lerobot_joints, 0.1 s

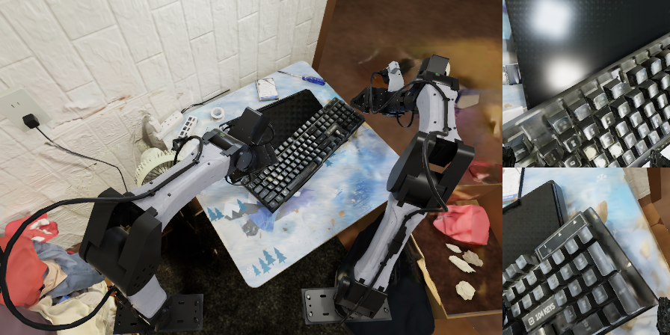R joints -25 134 121 -56 -39 -20, 526 -358 127, 53 45 -72, 16 -89 -43, 94. L joints -36 102 77 -39 1 -55, 345 -25 118, 34 -28 -90, 24 -90 37, 83. Camera -33 7 818, 47 -2 -88, -5 -100 0
{"right_j1.pos": -25.4, "right_j2.pos": 133.8, "right_j3.pos": 121.1, "right_j4.pos": -55.8, "right_j5.pos": -39.4, "right_j6.pos": -19.7, "right_grip.pos": 100, "left_j1.pos": -35.9, "left_j2.pos": 101.8, "left_j3.pos": 77.3, "left_j4.pos": -39.1, "left_j5.pos": 1.4, "left_j6.pos": -54.6, "left_grip.pos": 89}

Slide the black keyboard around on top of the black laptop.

{"right_j1.pos": -25.7, "right_j2.pos": 133.4, "right_j3.pos": 121.4, "right_j4.pos": -58.3, "right_j5.pos": -42.4, "right_j6.pos": -20.1, "right_grip.pos": 100, "left_j1.pos": -50.9, "left_j2.pos": 100.4, "left_j3.pos": 77.7, "left_j4.pos": -39.3, "left_j5.pos": -18.2, "left_j6.pos": -80.7, "left_grip.pos": 99}
